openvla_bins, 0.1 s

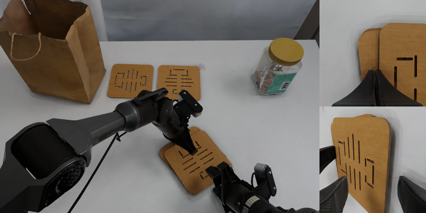R 141 185 697, -40 -20 89, 35 87 35, 55. L 65 85 773, 35 39 85, 54 66 -52, 0. Camera 721, -1 -54 -84

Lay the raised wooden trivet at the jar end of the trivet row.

126 125 129 128 128 128 143 128 128 128 128 128 128 0
